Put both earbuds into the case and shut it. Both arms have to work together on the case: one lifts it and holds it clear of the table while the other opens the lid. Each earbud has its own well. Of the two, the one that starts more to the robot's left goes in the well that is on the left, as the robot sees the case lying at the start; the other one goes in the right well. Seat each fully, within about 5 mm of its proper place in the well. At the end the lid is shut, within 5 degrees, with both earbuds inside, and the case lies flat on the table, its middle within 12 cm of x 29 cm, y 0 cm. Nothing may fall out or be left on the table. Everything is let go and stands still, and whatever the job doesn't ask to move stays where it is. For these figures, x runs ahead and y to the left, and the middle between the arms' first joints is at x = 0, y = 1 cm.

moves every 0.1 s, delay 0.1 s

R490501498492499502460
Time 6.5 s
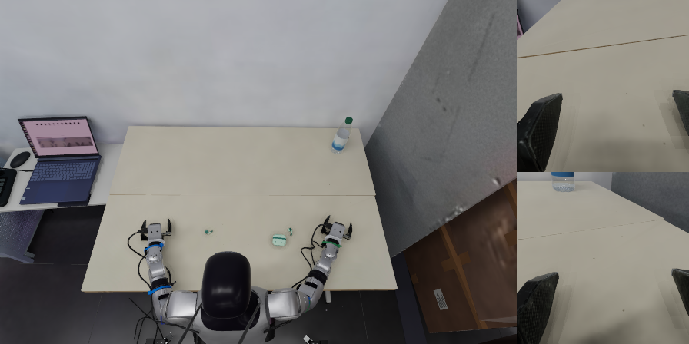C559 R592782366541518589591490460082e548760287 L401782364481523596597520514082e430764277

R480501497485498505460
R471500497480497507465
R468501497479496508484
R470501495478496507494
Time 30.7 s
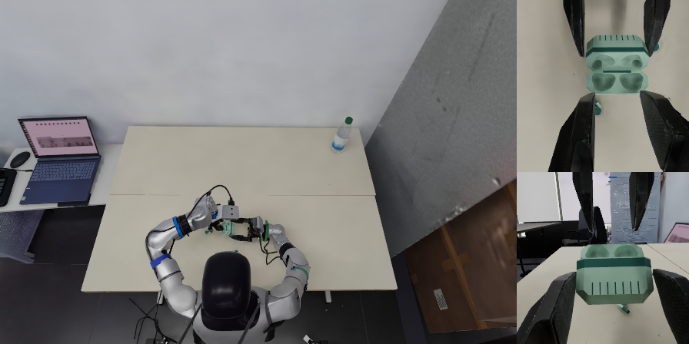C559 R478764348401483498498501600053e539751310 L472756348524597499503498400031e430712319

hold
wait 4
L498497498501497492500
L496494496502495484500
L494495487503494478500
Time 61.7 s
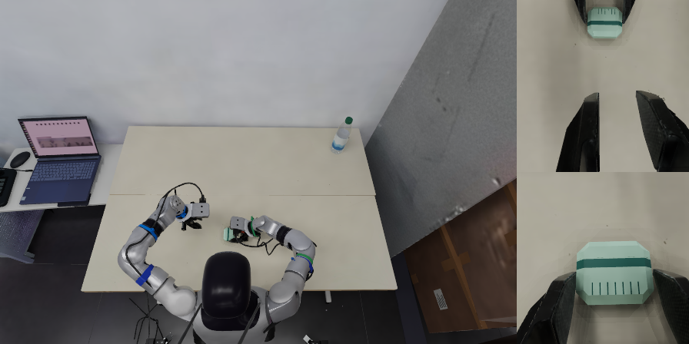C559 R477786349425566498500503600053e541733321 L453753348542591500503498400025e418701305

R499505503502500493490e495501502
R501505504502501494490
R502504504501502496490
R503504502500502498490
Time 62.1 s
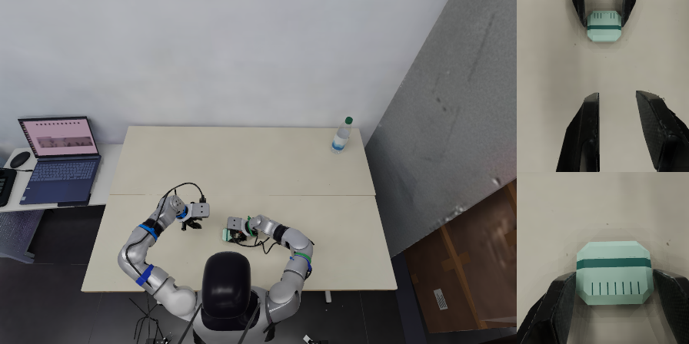C559 R476787350429570498499501600053e540732322 L453753348542591500503498400025e418701305

R502503502
R503503502
R503503502
R502503502
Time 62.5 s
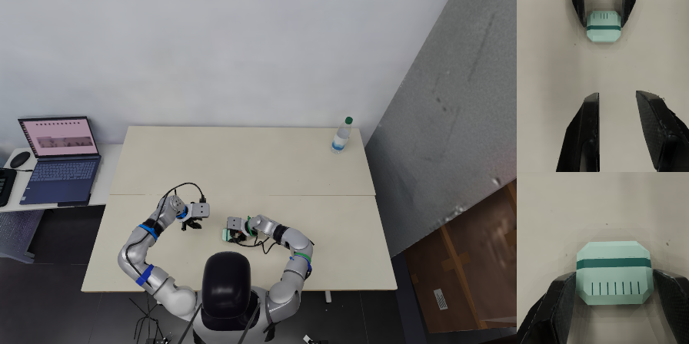C559 R476787350429570498499501600053e539733322 L453753348542591500503498400025e418701305

R502502502
R502502501
R501502501
R501502501
R501502501
R501502500
R502502500
R502502500
R502502500
R502502501
R502502501500501499517
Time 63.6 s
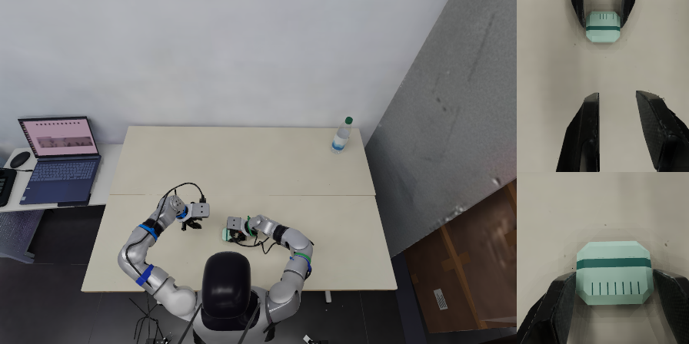C559 R476787350429570499499501600053e539733322 L453753348542591500503498400025e418701305

R502502500500501499517
R501501500500500499514
R498497500
R499497500
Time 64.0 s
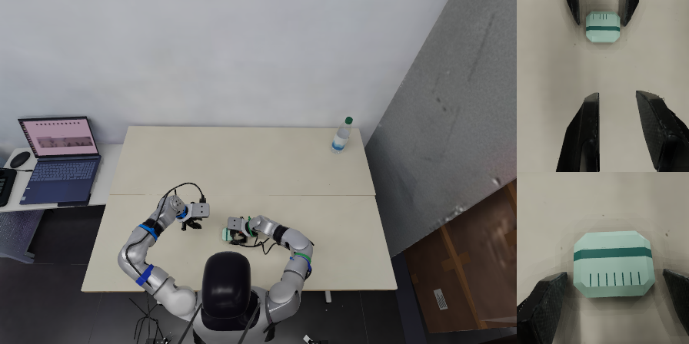C559 R477788350431572500501501600069e540733321 L453753348542591500503498400025e418701305

R499497501
R499497501
R507485501
R516473501
R518461499
R514455496499499503500
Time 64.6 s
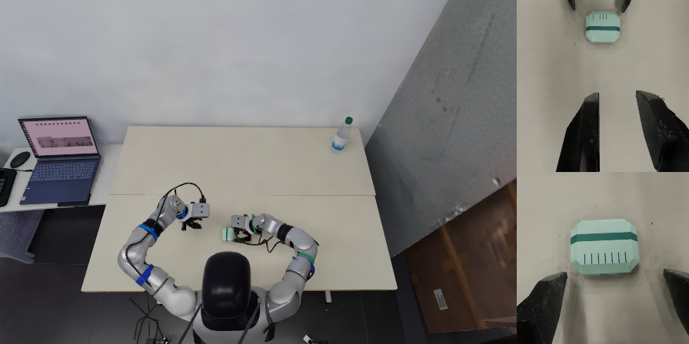C559 R482783352432574502502499600069e543729321 L453753348542591500503498400025e418701305

R506468495499498503500
R499484495499498503500
R495494497
R496495500
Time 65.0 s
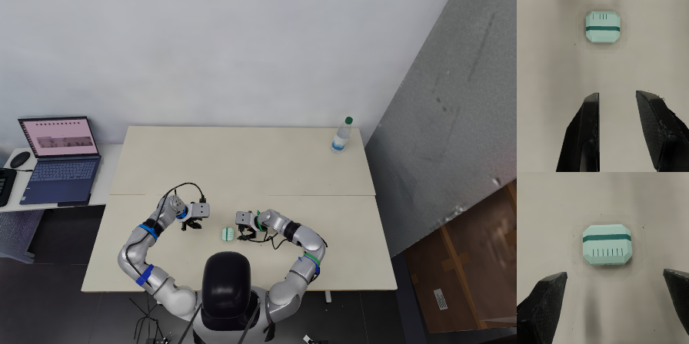C559 R486775351432573500501500600069e548723319 L453753348542591500503498400025e418701305

R497495500
R497495500
R497496500
R498498500
hold
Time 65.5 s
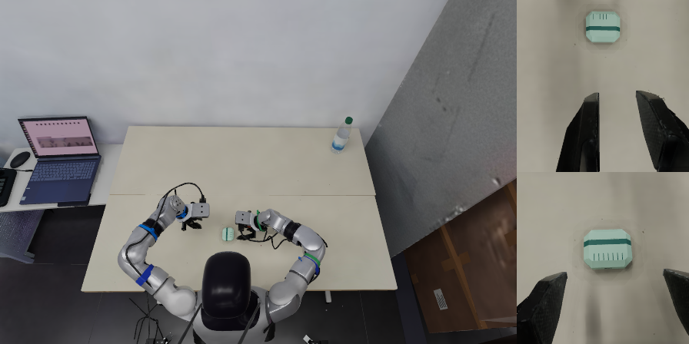C559 R485774351431572500501500600069e548723319 L453753348542591500503498400025e418701305

hold
hold
hold
hold
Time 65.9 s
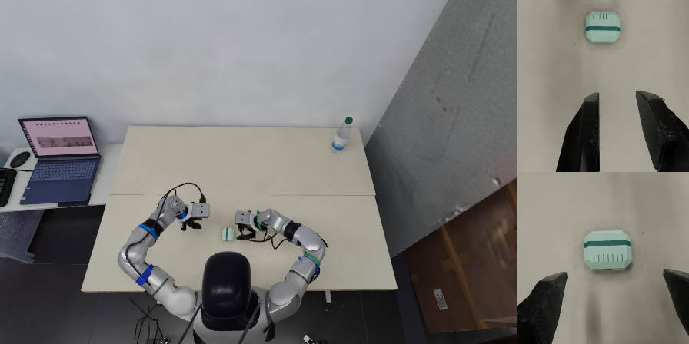C559 R485774351430572500500500600069e548723319 L453753348542591500503498400025e418701305

hold
hold
hold
hold
